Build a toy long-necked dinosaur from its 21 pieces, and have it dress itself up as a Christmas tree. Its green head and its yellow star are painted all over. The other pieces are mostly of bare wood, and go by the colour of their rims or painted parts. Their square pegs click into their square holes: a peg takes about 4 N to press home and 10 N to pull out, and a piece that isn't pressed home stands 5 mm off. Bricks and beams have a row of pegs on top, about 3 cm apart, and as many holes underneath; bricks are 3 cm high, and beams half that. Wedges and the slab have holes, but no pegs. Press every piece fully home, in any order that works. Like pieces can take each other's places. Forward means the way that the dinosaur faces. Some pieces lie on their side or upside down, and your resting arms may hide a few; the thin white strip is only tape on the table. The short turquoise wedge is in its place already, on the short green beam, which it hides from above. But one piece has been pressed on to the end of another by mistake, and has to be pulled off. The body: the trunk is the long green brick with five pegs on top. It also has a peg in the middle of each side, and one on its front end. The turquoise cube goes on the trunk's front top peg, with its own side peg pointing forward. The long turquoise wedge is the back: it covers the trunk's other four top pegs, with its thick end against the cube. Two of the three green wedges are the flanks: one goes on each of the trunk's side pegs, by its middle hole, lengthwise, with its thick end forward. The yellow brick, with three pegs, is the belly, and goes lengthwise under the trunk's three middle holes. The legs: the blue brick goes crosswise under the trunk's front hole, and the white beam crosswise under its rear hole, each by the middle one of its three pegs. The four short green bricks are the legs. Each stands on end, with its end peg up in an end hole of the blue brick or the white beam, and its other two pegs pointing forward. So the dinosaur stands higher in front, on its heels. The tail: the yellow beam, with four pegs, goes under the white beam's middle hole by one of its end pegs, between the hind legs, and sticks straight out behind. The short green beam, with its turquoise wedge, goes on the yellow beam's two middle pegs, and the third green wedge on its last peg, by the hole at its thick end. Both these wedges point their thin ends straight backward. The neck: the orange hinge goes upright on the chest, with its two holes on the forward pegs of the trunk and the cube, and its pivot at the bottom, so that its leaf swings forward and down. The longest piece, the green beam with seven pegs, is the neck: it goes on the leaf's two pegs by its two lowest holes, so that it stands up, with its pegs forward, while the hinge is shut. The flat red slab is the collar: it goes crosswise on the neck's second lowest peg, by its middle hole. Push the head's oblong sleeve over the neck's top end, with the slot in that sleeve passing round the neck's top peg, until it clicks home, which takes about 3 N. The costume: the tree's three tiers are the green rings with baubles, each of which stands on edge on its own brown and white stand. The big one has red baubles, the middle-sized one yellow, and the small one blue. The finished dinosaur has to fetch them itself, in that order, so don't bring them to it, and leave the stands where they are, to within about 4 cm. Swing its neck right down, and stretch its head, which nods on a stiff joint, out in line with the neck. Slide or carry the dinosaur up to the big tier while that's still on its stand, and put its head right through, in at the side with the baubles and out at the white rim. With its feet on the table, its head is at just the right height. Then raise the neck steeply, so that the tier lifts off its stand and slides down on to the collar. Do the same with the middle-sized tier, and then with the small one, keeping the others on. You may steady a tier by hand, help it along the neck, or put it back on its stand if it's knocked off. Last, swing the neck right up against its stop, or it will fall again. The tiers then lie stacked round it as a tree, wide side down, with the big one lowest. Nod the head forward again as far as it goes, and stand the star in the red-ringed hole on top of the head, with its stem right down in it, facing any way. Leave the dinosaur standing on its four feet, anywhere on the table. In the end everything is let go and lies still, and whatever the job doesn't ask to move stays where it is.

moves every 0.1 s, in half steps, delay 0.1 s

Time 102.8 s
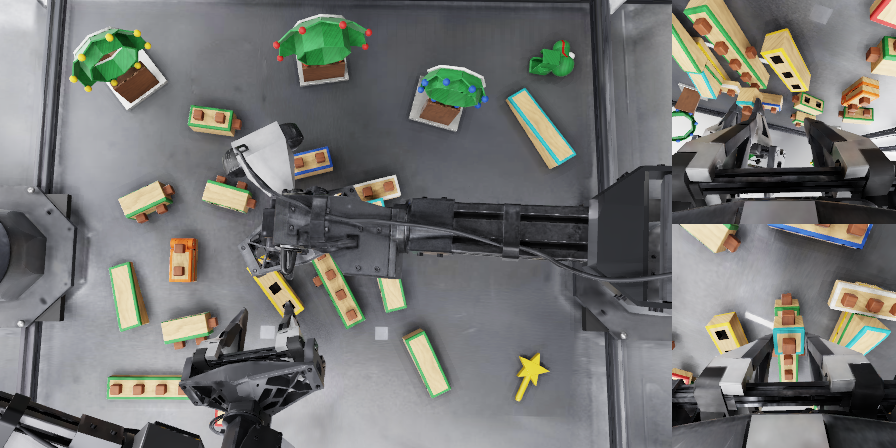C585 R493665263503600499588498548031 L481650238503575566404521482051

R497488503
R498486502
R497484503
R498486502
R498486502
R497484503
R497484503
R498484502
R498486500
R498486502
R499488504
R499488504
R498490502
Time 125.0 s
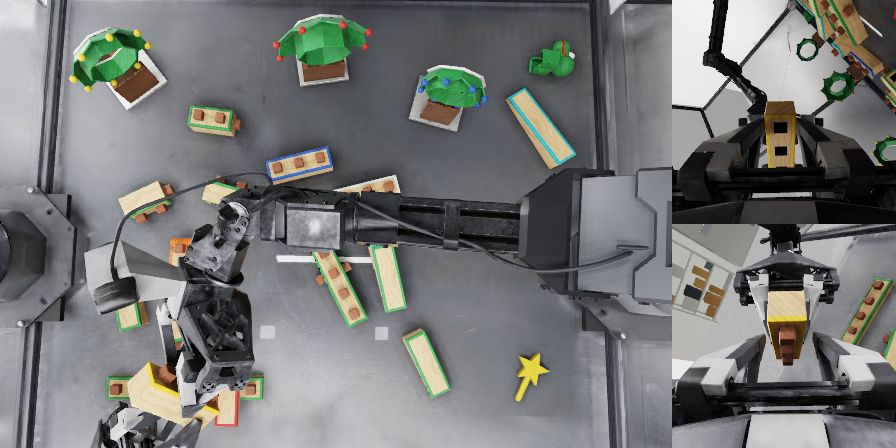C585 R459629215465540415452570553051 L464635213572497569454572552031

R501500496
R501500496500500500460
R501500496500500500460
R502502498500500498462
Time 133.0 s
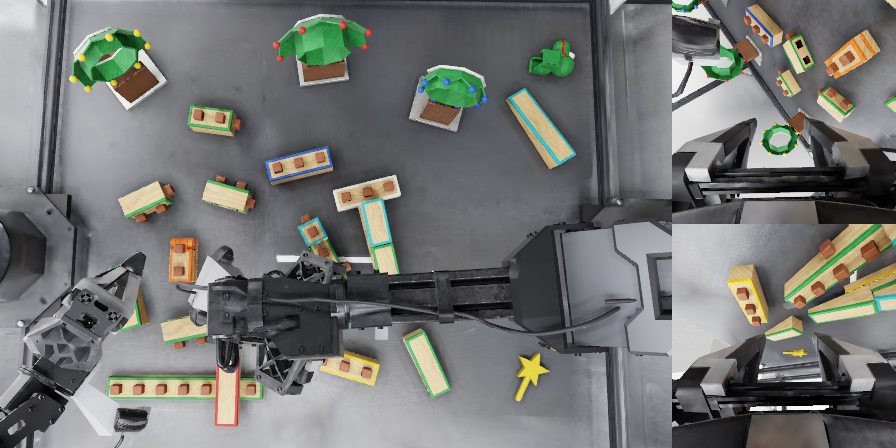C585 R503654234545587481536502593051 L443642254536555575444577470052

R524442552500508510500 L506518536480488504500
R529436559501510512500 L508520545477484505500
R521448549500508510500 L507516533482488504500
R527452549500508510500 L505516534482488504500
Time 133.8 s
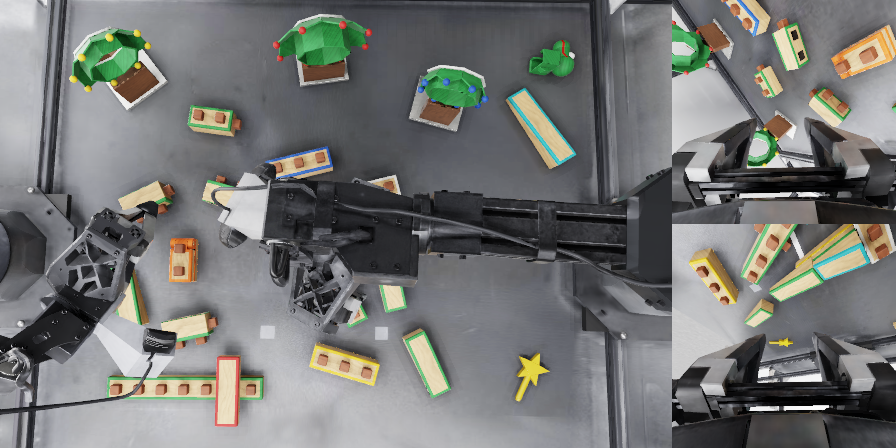C585 R513640251536591478545503589051 L444647268522573565449565444052

R546460543502508510500 L511514532478488503500
R554454550503510512500 L513516542476484501500
R542464540502508508500 L515508532482488500500
R545472539504510507500 L519508529479488498500
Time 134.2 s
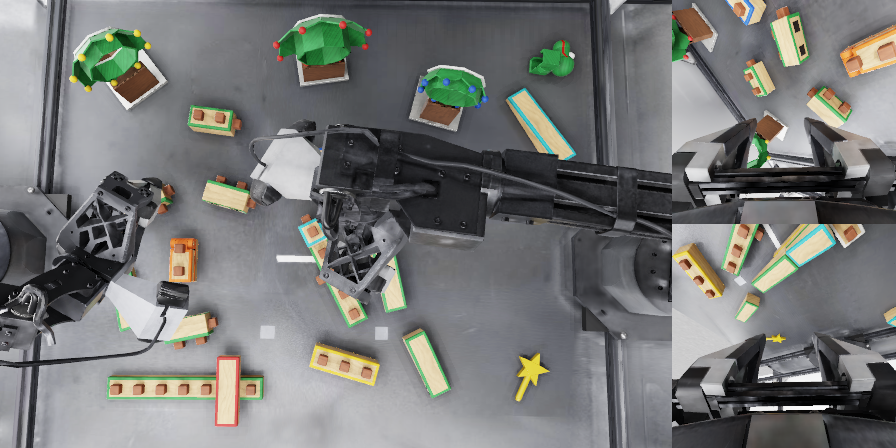C585 R521635259532592477550504586051 L444650274516580558452557433052

R556474539504510507500 L521508530477488499500
R563470544505510511500 L522508542475484499500
R549476536504508509500 L517508533482486500500
R549488536504510509500 L519510533482488500500
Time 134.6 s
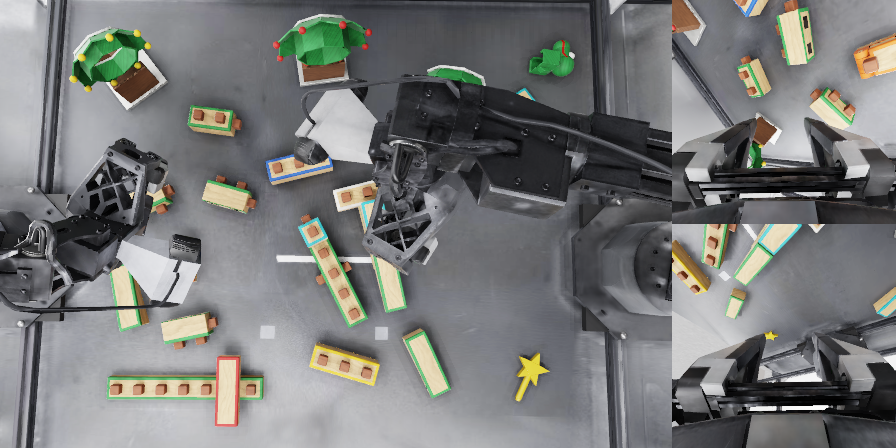C585 R531631265526594477555505583051 L444651280511587548458548423052

R558498539504512507500 L522510534477488499500
R566498547506516509500 L522512544473484500500
R549498538504512507500 L520510535481486498500
R547508539506512507500 L521508532481486498500
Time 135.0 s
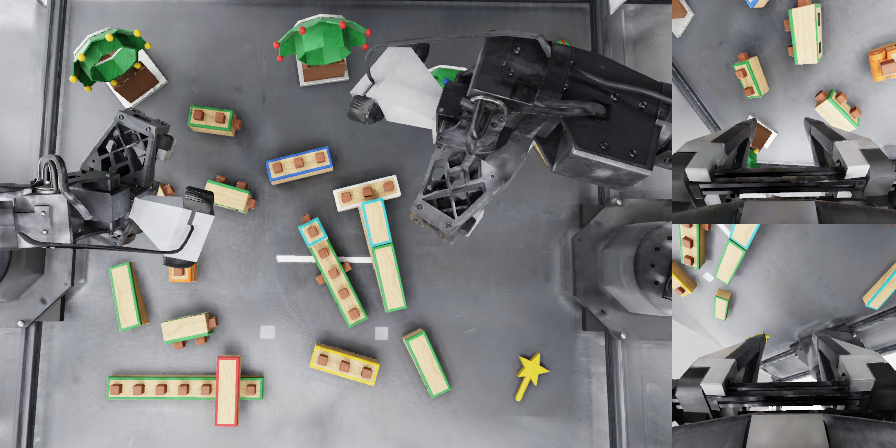C585 R541630272521595478561505579051 L445654286506592538463537415052

R552520542506512509500 L524510534480488500500
R558526549508516510500 L522510546476484501500
R543520540508514507500 L520506537484486500500
R539528539508512507500 L520508537484486500500
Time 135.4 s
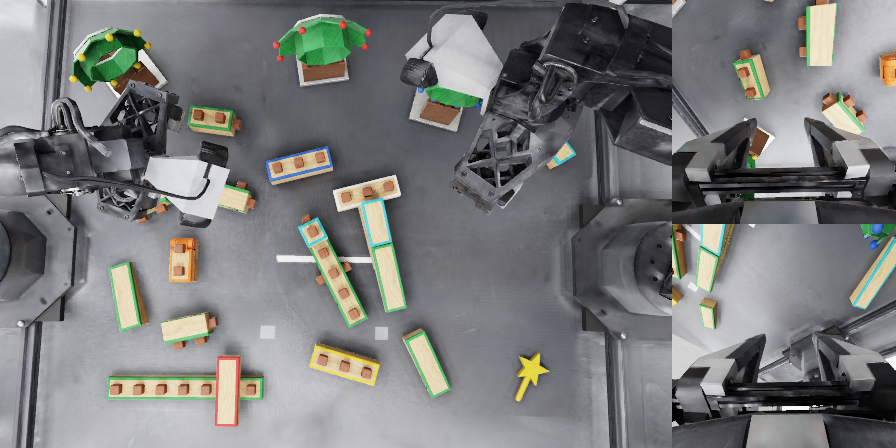C585 R550633279514597480568505574051 L446655291501596527470526408052

R540538542508512507500 L522510536480486500500
R546546551508516507500 L522512546476484501500
R536534541507512505500 L519508539482486500500
R533538540507512505500 L518510537483488496500
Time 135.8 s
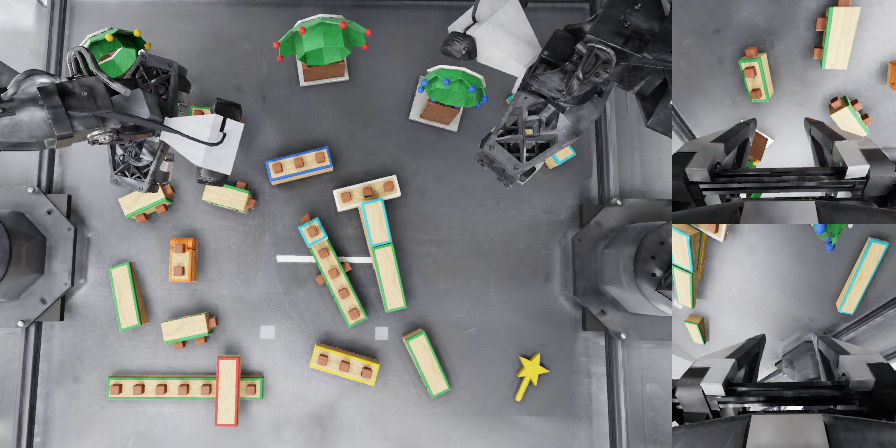C585 R557639287510598483573504568051 L448658297497599515477514404052

R534546542509510504500 L521512538482488494500
R540554551510514506500 L520516547480486494500
R529540541507512505500 L517510539485490495500
R533542538507512503500 L515522532489492494500
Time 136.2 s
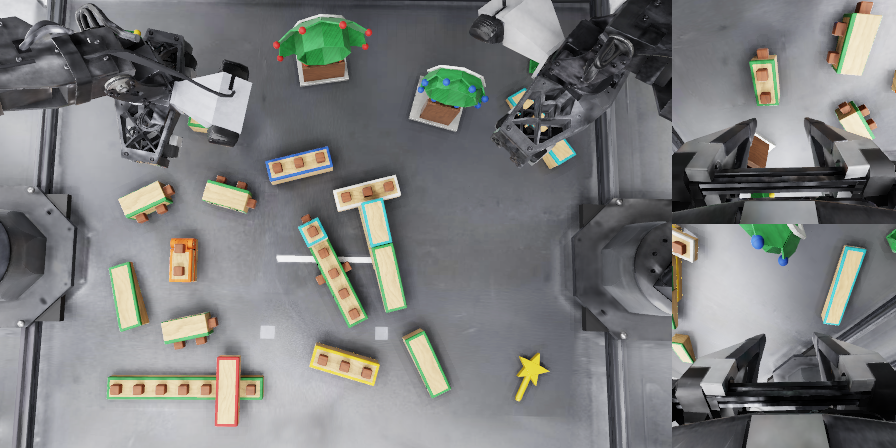C585 R563647294506599488578504563051 L449660302497600505483504402052

R539548539509510504500 L518532525490496494500
R546554543511512504500 L518542527492494493500
R536542535509510502500 L516530525495496495500
R537542529509508502500 L514514519499498494500
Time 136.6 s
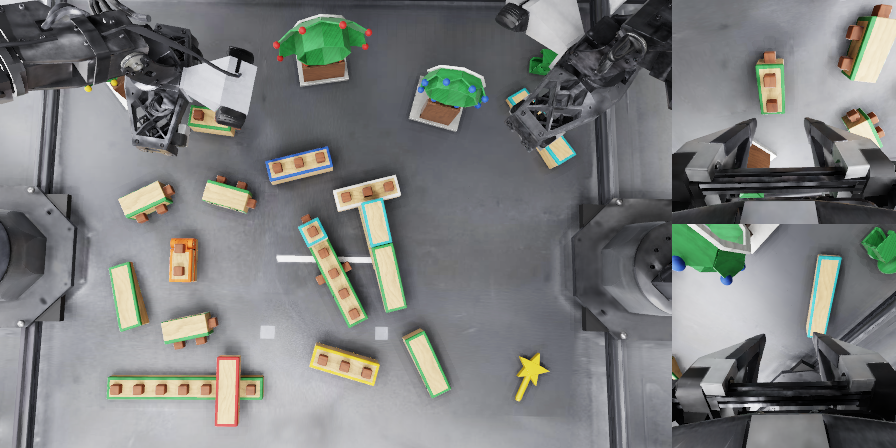C585 R569653299503600492581502558051 L449666304497600500485499401052

R539546526509508502500 L515502513501498494500
R540546526509508502500 L515498511
R531536522506508501500 L512498510
R521534512 L513498512
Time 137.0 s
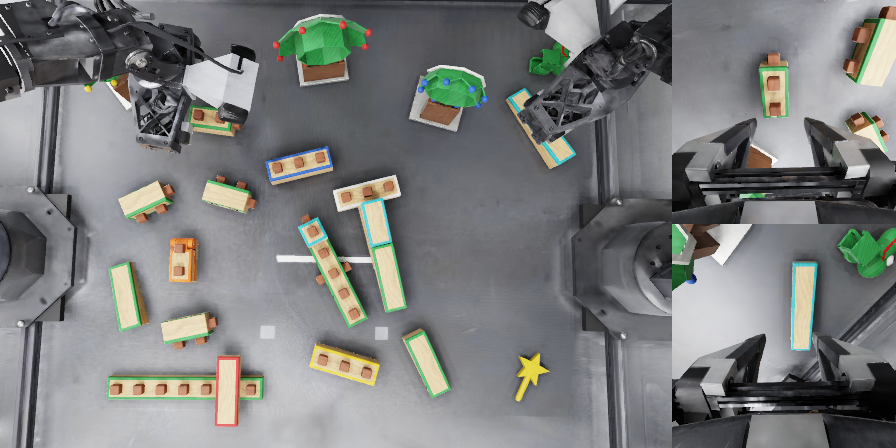C585 R576661304501600498584500554051 L450667304497600499486499401052

R514534507 L512498510
R511536504 L508498510
R511534504 L506498509
R511530504500502498500 L503498505
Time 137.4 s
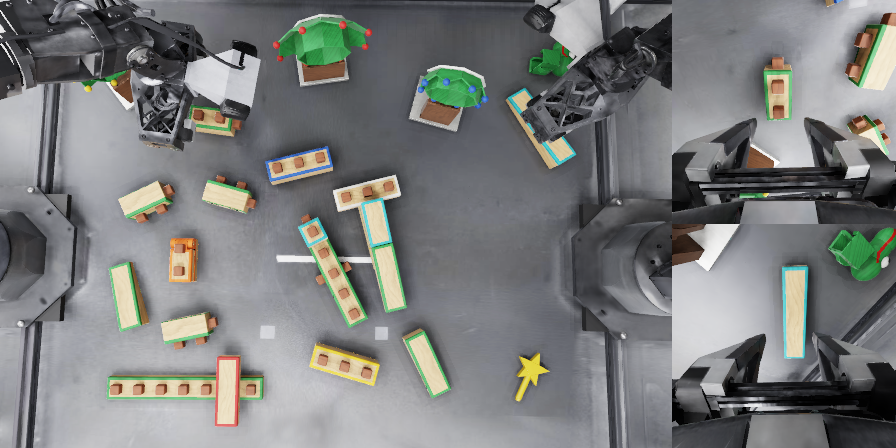C585 R577664305500600499585500553051 L451667305499600499487499401052

R511528502
R509528502
R509528502
R507522503
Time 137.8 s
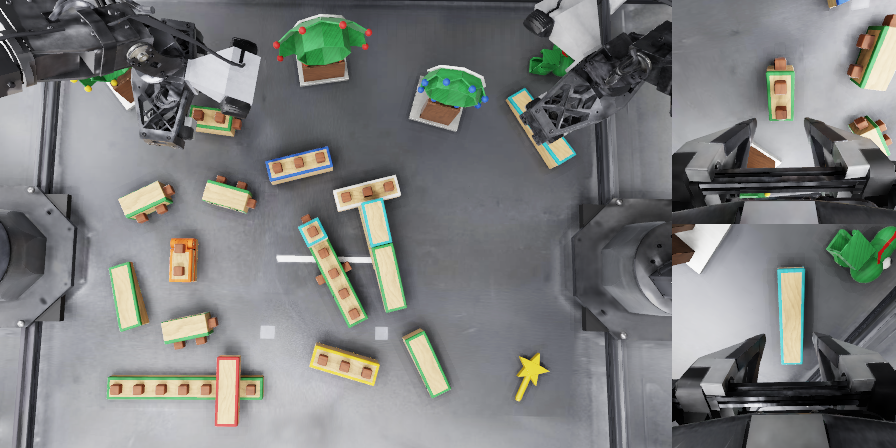C585 R578667305500600500585500553051 L451667306499600499487499401052

R506518499
R506514499
R504512499
R506512499
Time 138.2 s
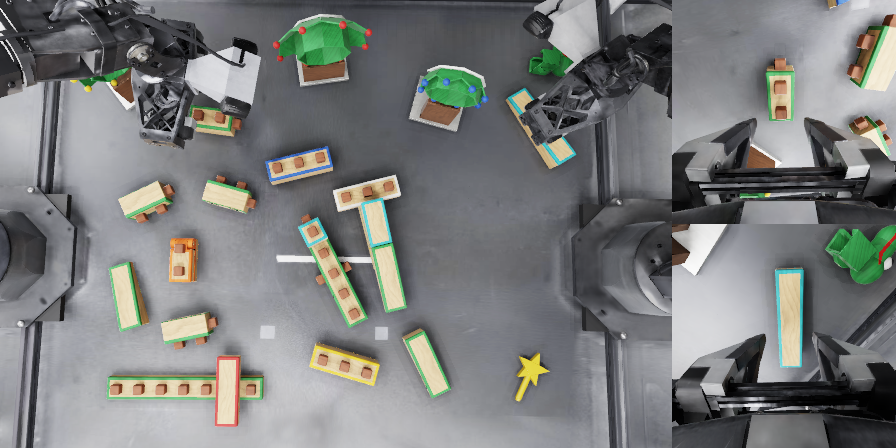C585 R579668305500600500585500552051 L451667306499600499487499401052

R504510499
R504508499
R502506500
R502504500
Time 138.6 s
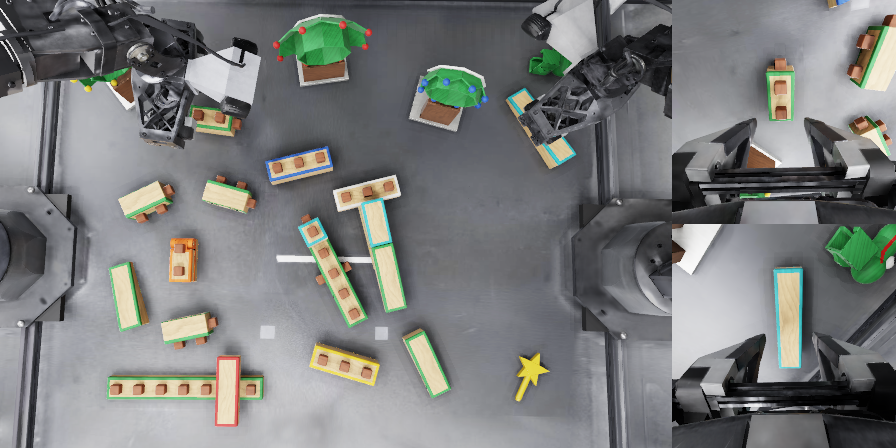C585 R579670305501600499585500552051 L451667306500600499487499401052

hold
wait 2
L500508498
L500516498
L500522498
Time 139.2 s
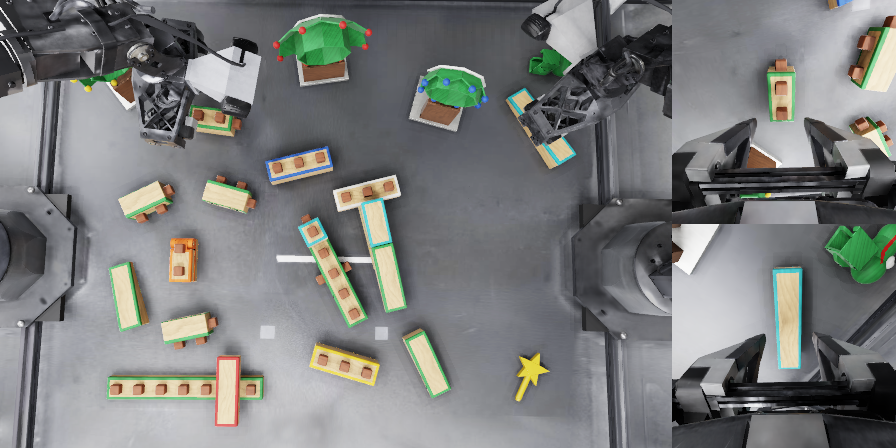C585 R579670305501600499585500552051 L452667306500600500487500401052

L495524495
L490528494
L488530492
L490522492
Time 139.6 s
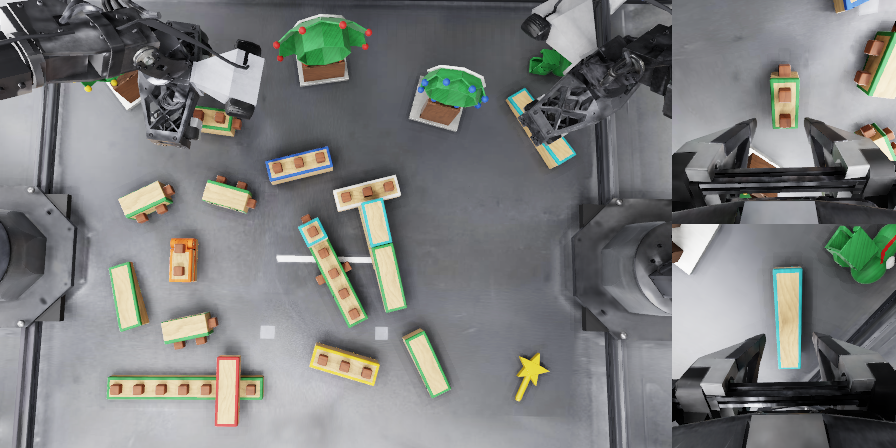C585 R579670305501600499585500553051 L452670307501600501487501401052

L490520492
L488522492
L490522490
L490522492
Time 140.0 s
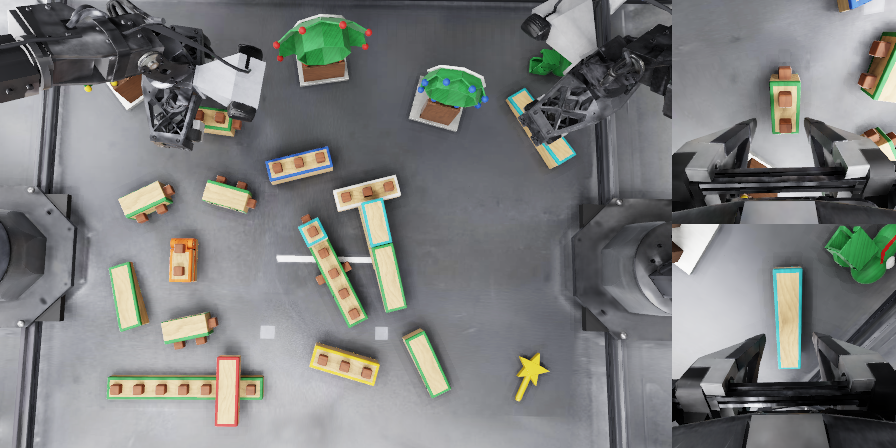C585 R579670305501600499585500553051 L452673307501600501487501401052

L488524490
L488522492
L488516492
L488512492
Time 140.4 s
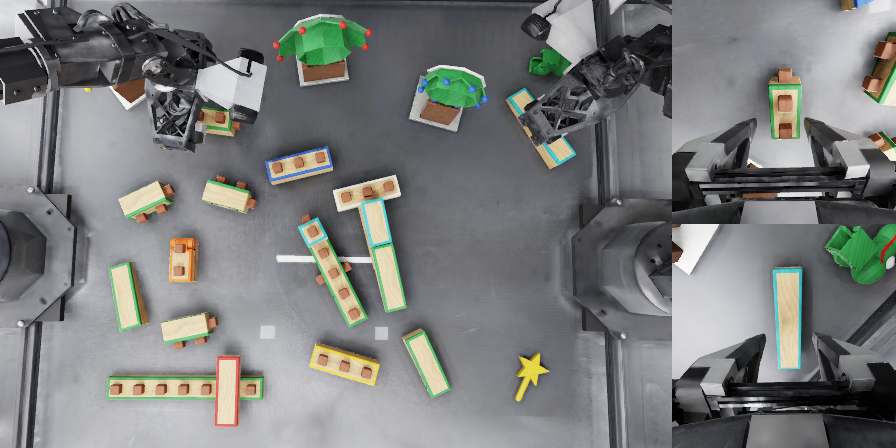C585 R579670305501600499585500553051 L453675307501600501487501401052

L490508492
L490508490
L488508492
L488508492
L492506493497500503460
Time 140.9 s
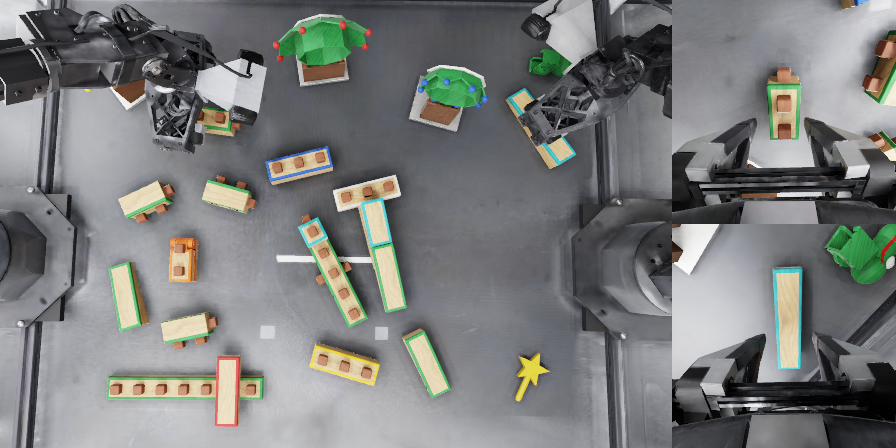C585 R579670305501600499585500553051 L452675306500600500487500401052

L495504495498500502460
L496502499498498502461
L498500500500498500470
L498502498500500502470
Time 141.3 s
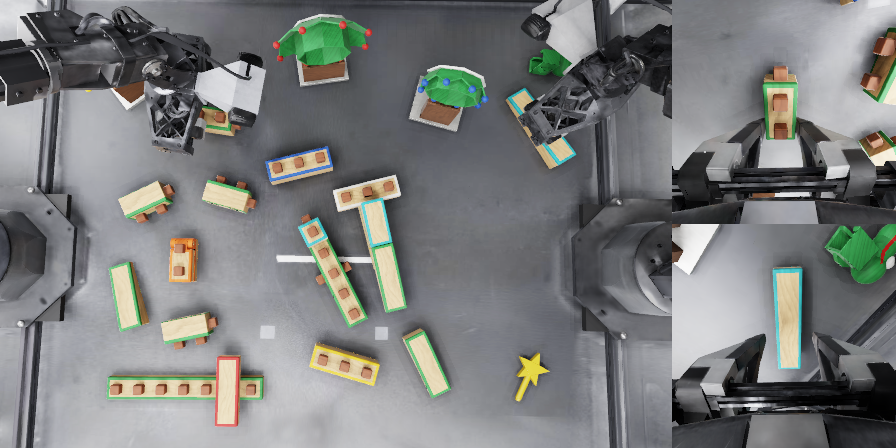C585 R579670305501600499585500553051 L451676306500600499487499401031

L498502498500500502470
hold
hold
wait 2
R500508500
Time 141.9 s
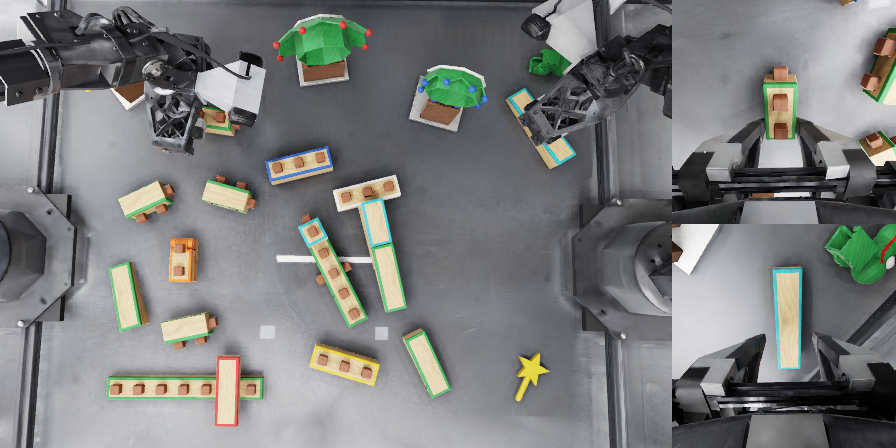C585 R579670305501600499585500553051 L451676306500600499487499401031

R500514500
R500520500
R500520500
R500520498
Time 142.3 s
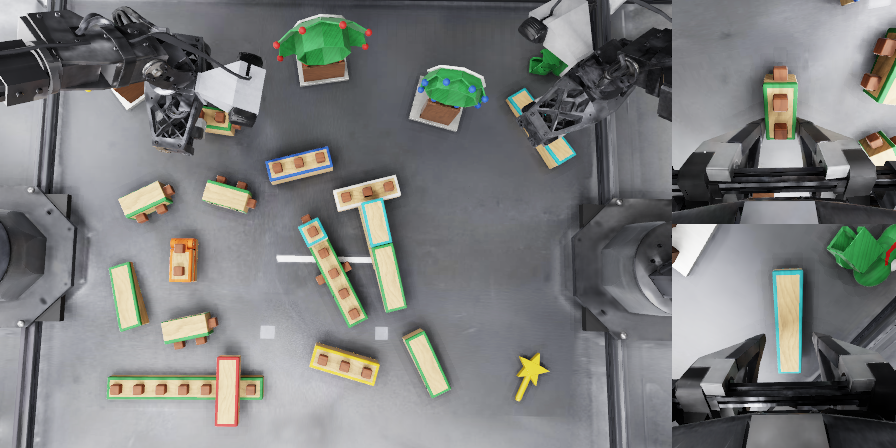C585 R579672305501600499585500553051 L451676306500600500487500401031

R500520500
R500516500
R500514500
R502516500
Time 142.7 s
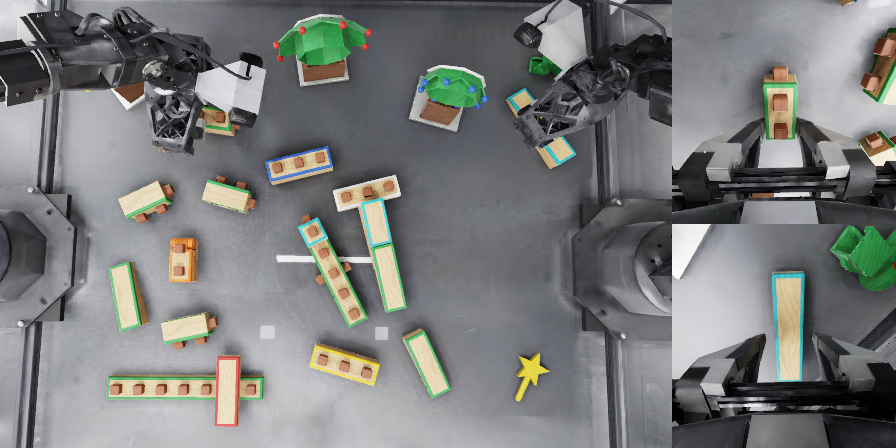C585 R579675306501600499585500553051 L451676306500600500487500401031

R502514498
R500508500
hold
hold
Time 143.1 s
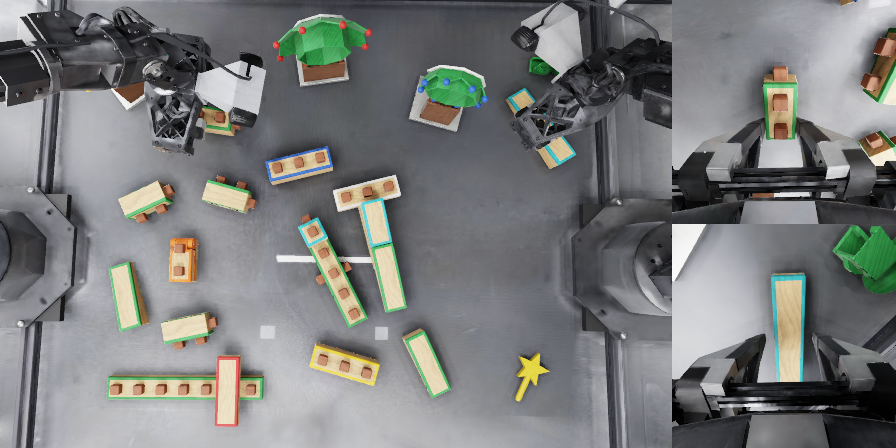C585 R579677306501600499585500553051 L451676306500600500487500401031

hold
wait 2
R502500500500502502460
R502500498500500502460
R502498500500500502462
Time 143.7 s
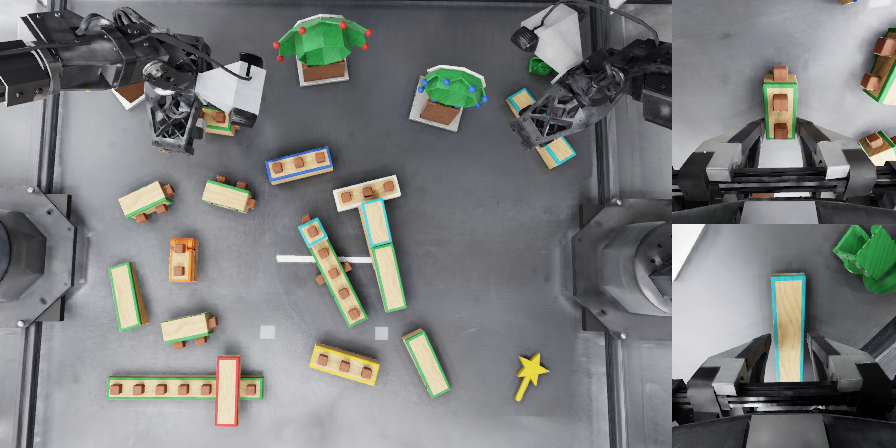C585 R579677306501600499585500553031 L451676306500600500487500401031

R500498500502500500470
R502498500500500500470
R500498500500500500470
hold
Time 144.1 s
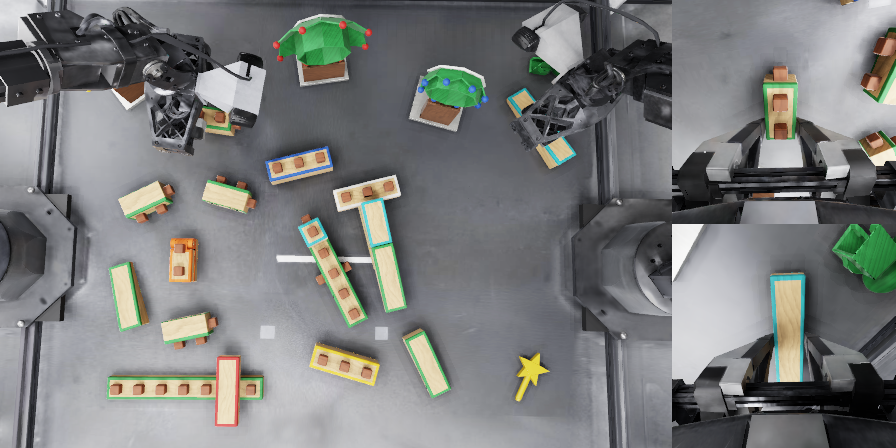C585 R580677305501600499585500552031 L451676306499600500487500401031

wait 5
R502474500 L502472502
R500448500 L504444501
R500432500 L508424490
R497424507 L520410481502500491490
R495448507 L522416460504502489490
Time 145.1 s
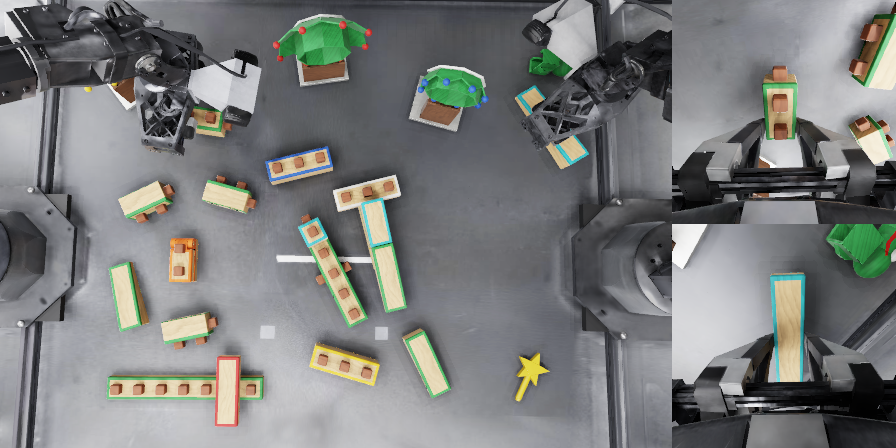C585 R581668304502600498585500553031 L449668303495600497487497401031

R496474509 L523422444504506491490
R493490508 L520428434502506491490
R494492510 L512452452501504494490
R494494510 L507460447501504494490
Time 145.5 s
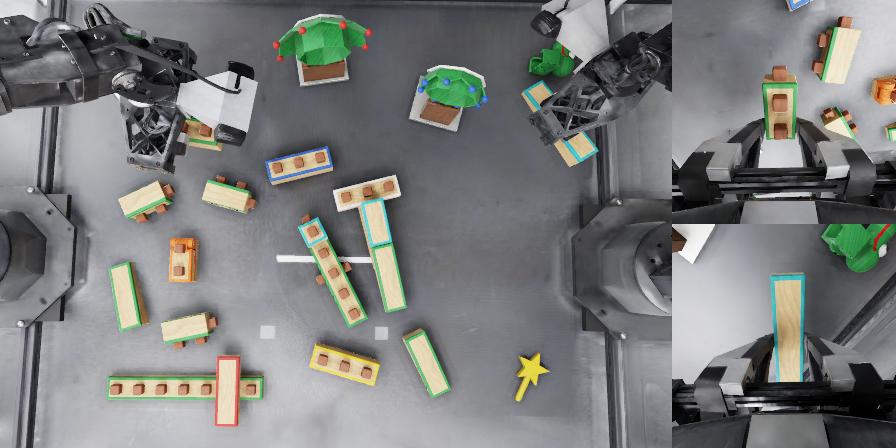C585 R581666304502600498585500553031 L451658294497600499484498401031

R494494510 L502460436501504496490
R493494508 L505454421501506494490
R497498505 L508464443501506494490
L516476443501506494490
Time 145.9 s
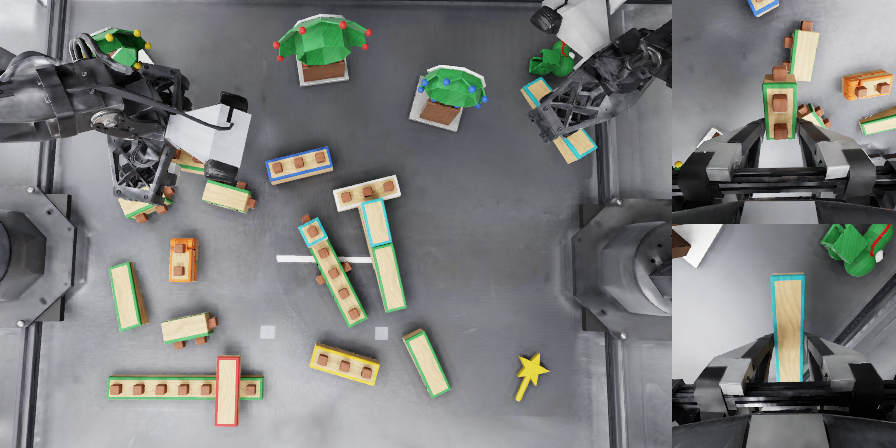C585 R580665305501600499585500553031 L450654285498600499483499402031

L527484435501506496490
L535484419501508496490
L526486443501506496490
L536496451501506494490
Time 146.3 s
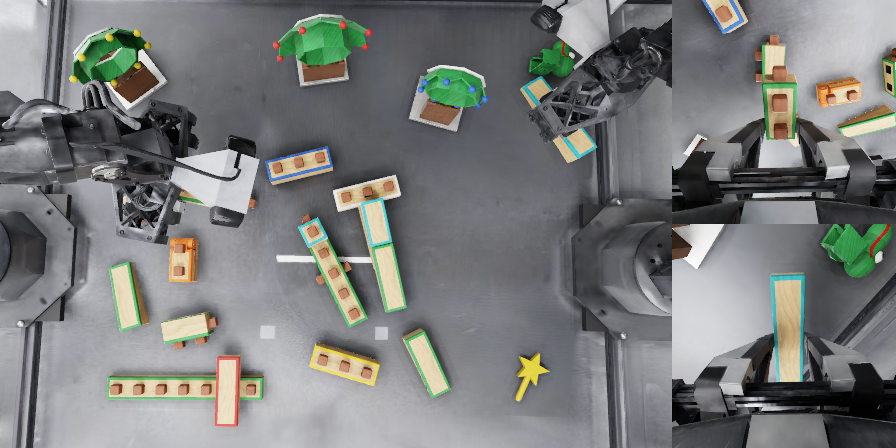C585 R580665305501600499585500553031 L453653272497600500479499402031

L551504454501504494490
L567512442501506494490
L556506455499506494490
L554510456498506492490
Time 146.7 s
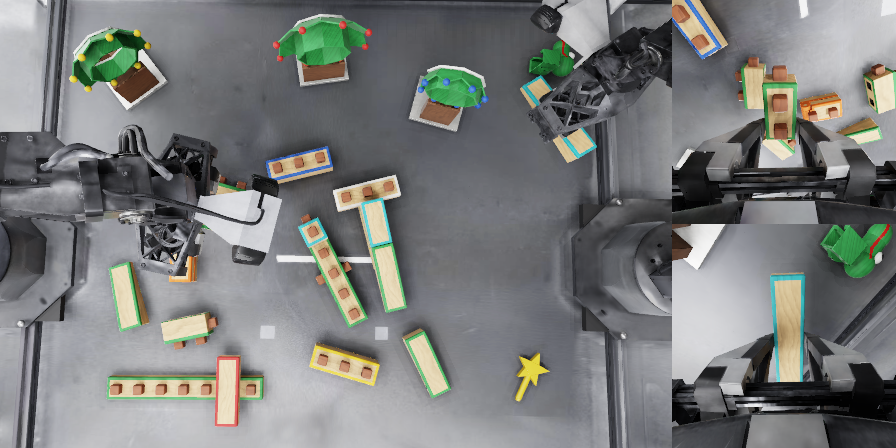C585 R580665305501600499585500553031 L459656265496600500477499403031

L558518455500504492490
L565526443500504492490
L553514454498506492490
L544520460498504492490
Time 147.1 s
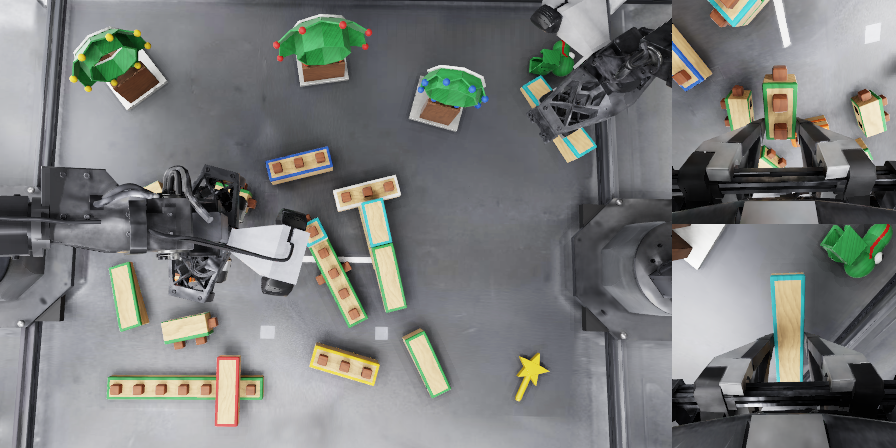C585 R580665305501600499585500553031 L465661259497600501475500403031

L541526464498502492490
L538522469498502492490
L529520475498502492490
L524520487498500492490
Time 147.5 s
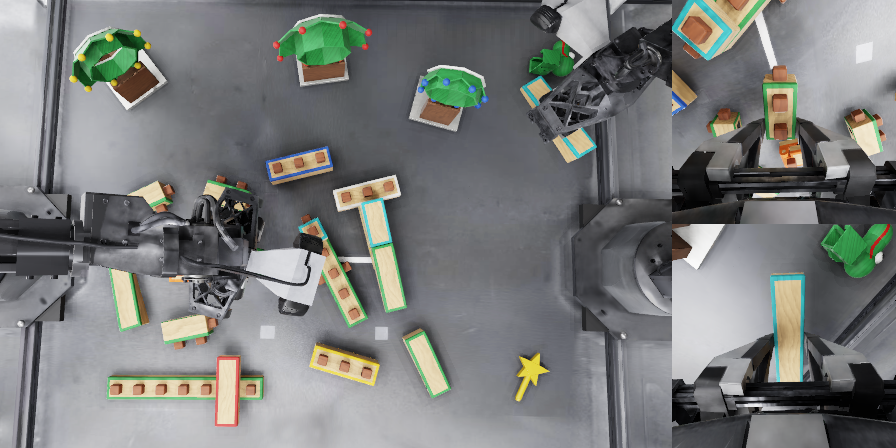C585 R580665305501600499585500553031 L469668254497600501474500403031

L519520492499500494490
L512518491
L510516492
L508510492
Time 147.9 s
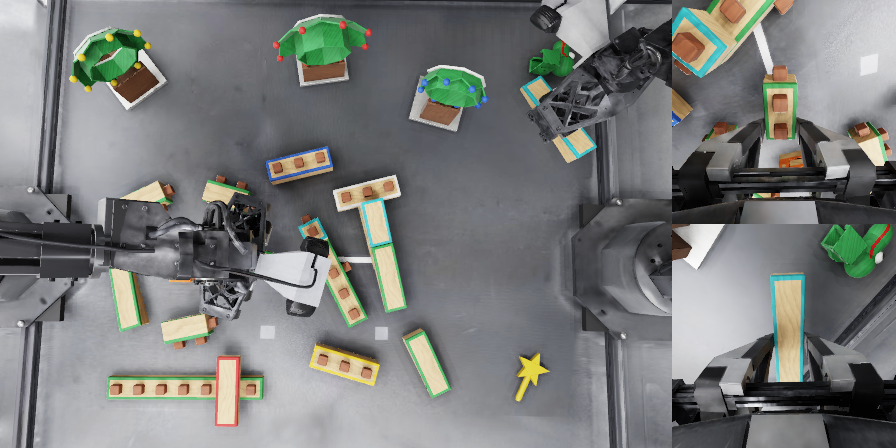C585 R580665305501600499585500553031 L471673254498600501474500403031

L508508490
L507508492
L507510492
L508508492
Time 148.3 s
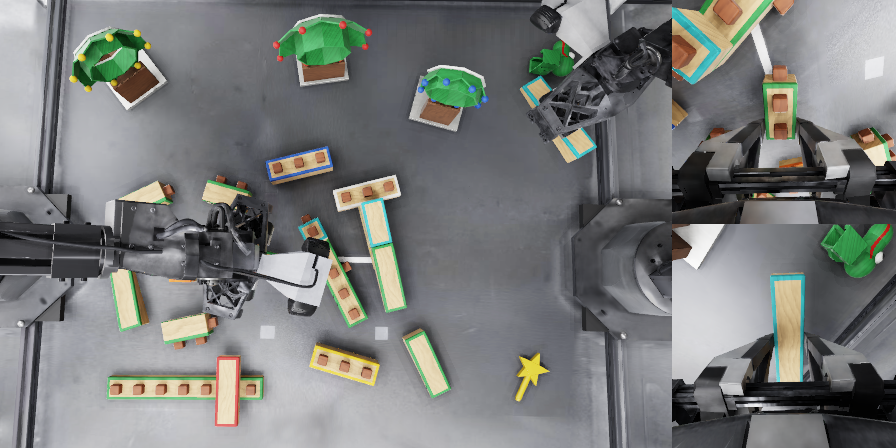C585 R580665305501600499585500553031 L471675254498600501474500403031

L508502492
L508500492
L507500492
L508500492
L508500490
L507502492
L507500492
L508500492
L507502492
L508500492
R498470502 L505500495
R495440507 L502500498500500498490
